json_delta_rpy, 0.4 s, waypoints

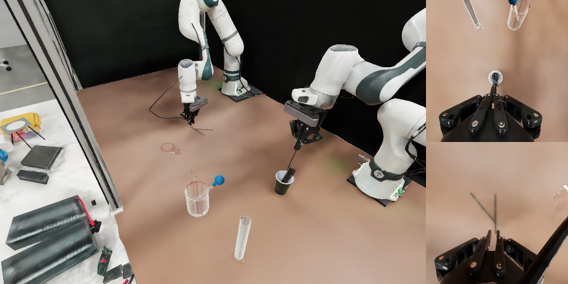R 458 -299 40, 0 1 -100, 97 23 0, 17. L 328 317 245, 19 -1 -98, 1 -100 1, 2. Camera 924 659 789, -41 -64 -65, -84 54 0

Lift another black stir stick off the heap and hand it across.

{"right": {"position": {"x": 2.2, "y": -0.1, "z": -1.8}, "rotation": {"roll": -0.1, "pitch": -0.2, "yaw": -0.1}}, "left": {"position": {"x": -0.4, "y": 1.6, "z": 0.5}, "rotation": {"roll": 0.4, "pitch": -0.1, "yaw": 0.3}, "grip": 0.00}}
